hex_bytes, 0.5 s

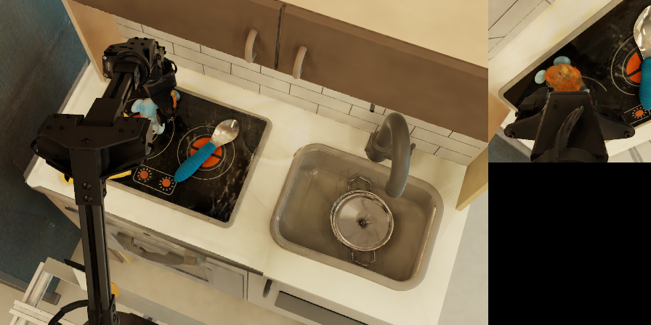R -138 888 419, 0 100 -1, 53 0 -85, 50. Camera 989, 0 94 34, 100 0 0

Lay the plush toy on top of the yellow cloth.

8007F78287F38097F9FFF
